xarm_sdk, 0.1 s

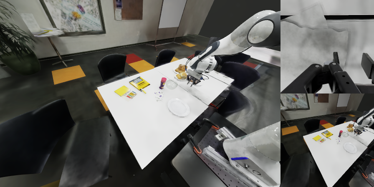R 503 -368 45, 0 0 -100, 100 -5 0, 40. Camera 251 530 620, 53 -46 -71, -59 -80 8
arm.set_servo_cartesian([502.9, -368.1, 45.1, 180.0, 0.1, 87.0])
arm.set_gripper_position(385)

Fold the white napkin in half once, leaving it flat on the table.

arm.set_servo_cartesian([503.3, -369.3, 35.8, 179.9, 0.0, 87.7])
arm.set_gripper_position(381)
